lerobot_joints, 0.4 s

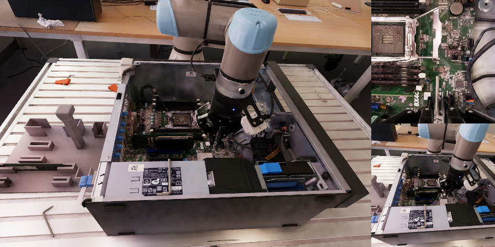R joints 79 -85 133 -138 -92 -12, 417 48 48, 0 -3 -100, -2 100 -3, 15. Camera 767 -94 484, -68 10 -73, 7 99 7
{"j1.pos": 79.1, "j2.pos": -85.5, "j3.pos": 132.9, "j4.pos": -137.8, "j5.pos": -91.5, "j6.pos": -11.5, "grip.pos": 17}

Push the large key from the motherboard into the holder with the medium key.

{"j1.pos": 79.1, "j2.pos": -84.9, "j3.pos": 133.1, "j4.pos": -138.6, "j5.pos": -91.5, "j6.pos": -11.6, "grip.pos": 17}
